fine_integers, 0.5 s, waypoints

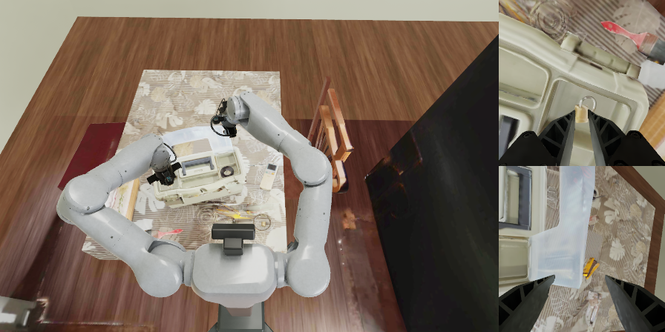R 588 77 337, 40 37 -84, 83 23 50, 54. L 400 308 173, -1 0 -100, -58 82 1, 14. Camera -165 -40 1253, 52 0 -86, 1 -100 0
58760,7667,33714,16763,23683,8484,5373,39988,30798,17258,9452,-29845,-52,1383

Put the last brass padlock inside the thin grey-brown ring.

58759,7675,33716,16765,23679,8479,5435,40239,30769,21971,9462,-29947,-16,0
